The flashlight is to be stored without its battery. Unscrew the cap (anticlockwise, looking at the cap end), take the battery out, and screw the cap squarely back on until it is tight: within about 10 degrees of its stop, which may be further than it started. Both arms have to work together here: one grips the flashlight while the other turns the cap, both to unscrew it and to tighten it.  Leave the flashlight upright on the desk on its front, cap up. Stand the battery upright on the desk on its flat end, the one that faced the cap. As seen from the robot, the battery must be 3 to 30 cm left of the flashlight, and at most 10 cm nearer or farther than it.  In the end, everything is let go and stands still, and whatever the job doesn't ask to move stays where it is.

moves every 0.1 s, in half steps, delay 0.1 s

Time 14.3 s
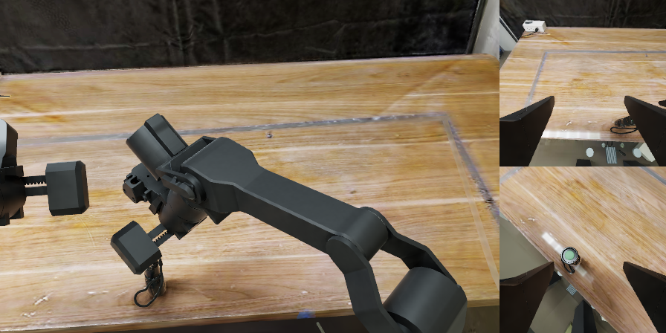C546 R468654367463587534568500573086 L428622362493565576600500510086

R492502501
R492504499
R492502499500498500500
R490502501
R490500501
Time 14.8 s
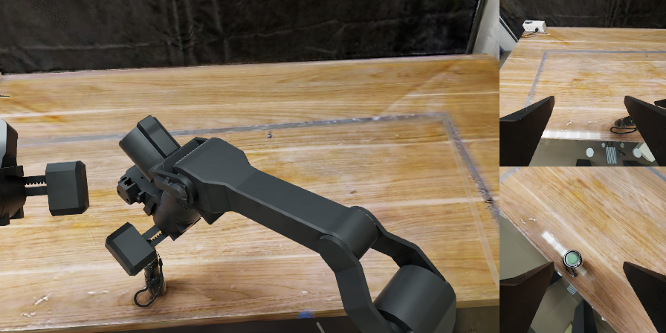C546 R466655367464587533567500574086 L428622362493565576600500510086

R492502501498498500500
R492502501
R492500499
R496502500
hold
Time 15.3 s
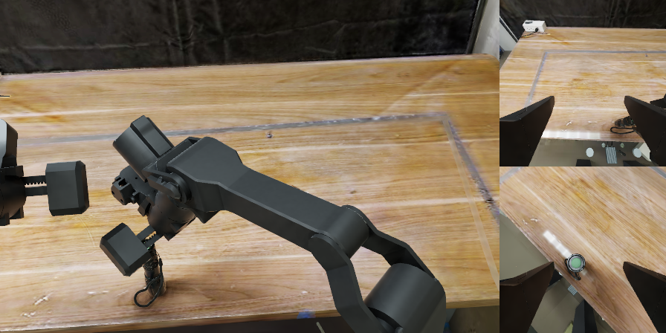C546 R464656366463587532567501575086 L428622362493565576600500510086

hold
hold
hold
R494508495500498498479 L500500500500500500474
R489518489500496498479 L500500500500500500474
R489518487500496500491 L500500500500500500487
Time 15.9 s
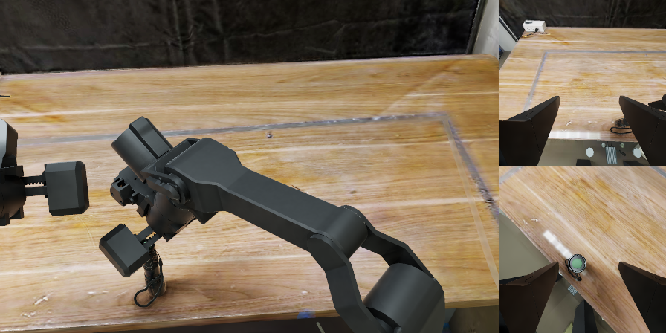C546 R463656366463588531566501575065 L428622362493565576600500510062

R491520493500498500509 L500500500500500500508
R490522497
R490520497
R490522501500498500476
R488524505500498500476
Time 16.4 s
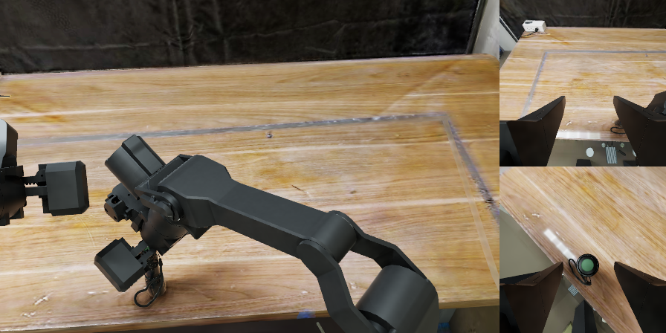C546 R460662364463588531564500576057 L428622362493565575600500510059

R490522505500498500488
R496510504500500500469
R500502500500500500460
R500498500500500500473
R500500500500500500478
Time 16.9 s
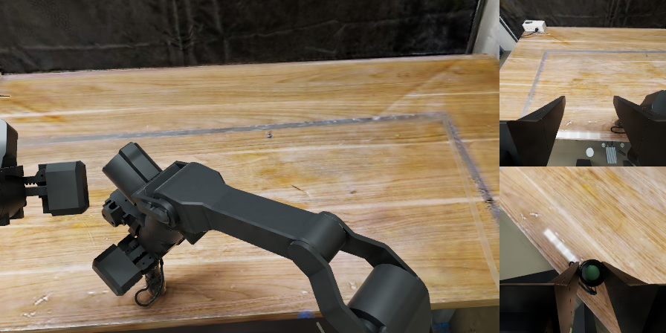C546 R459665365463588531564500577023 L428622362493565575600500510059

R500500500500500500478
R500500500500500500478
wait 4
R500488500
R500476500
R500474500
R504478500
R506478501
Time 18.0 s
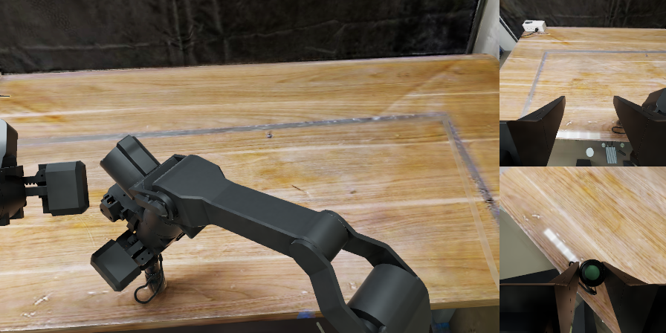C546 R459662365463588530564500577023 L428622362493565575600500510059

R506480501
R506478501
R506482501
R506482501
R502486502
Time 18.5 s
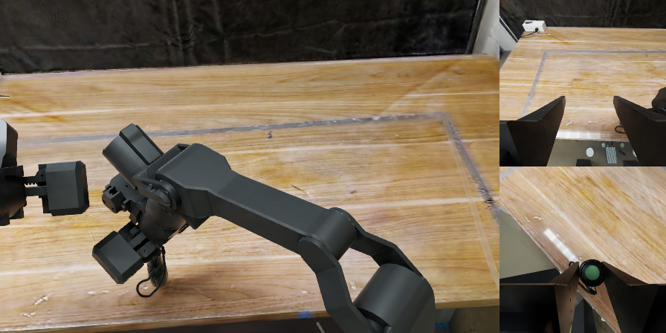C546 R461658365463588530564500577023 L428622362493565575600500510059

R504488502
R506490501
R506490501
R508490503
R506492501
